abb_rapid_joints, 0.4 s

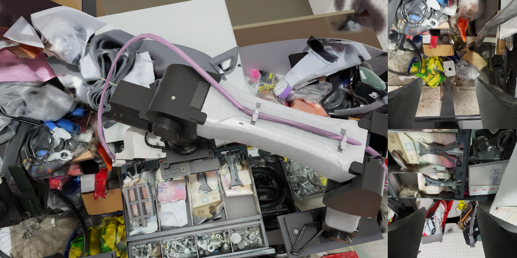R joints 59 109 111 -91 2 -29, 182 -47 1339, 4 0 -100, 100 -3 4, 65. L joints 6 33 50 -59 8 3, 174 310 1345, 74 -5 -67, -2 -100 5, 68. Camera 1 -9 1916, 37 -4 -93, -19 -98 -4
T_ROB_R: MoveAbsJ [59.5,108.8,111.0,-91.3,1.9,-28.8], vmax, fine, tool0;
T_ROB_R: g_MoveTo 65.4;
T_ROB_L: MoveAbsJ [6.3,33.4,49.9,-59.1,7.5,3.3], vmax, fine, tool0;
T_ROB_L: g_MoveTo 68.2;

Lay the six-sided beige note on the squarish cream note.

T_ROB_R: MoveAbsJ [68.8,106.4,98.2,-81.6,2.6,-19.5], vmax, fine, tool0;
T_ROB_R: g_MoveTo 65.3;
T_ROB_L: g_MoveTo 68.6;
